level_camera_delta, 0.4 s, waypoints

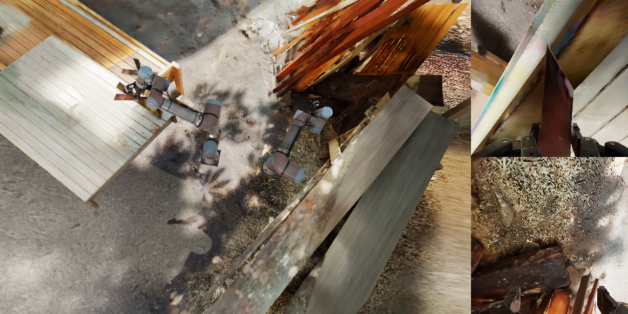R 777 1738 1057, 9 88 47, -98 0 19, 88. L -587 1562 1030, -45 89 -3, -2 -5 -100, 38. Camera 1822, 7 93 36, 100 -8 0

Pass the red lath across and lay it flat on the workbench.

L593479657498562508462
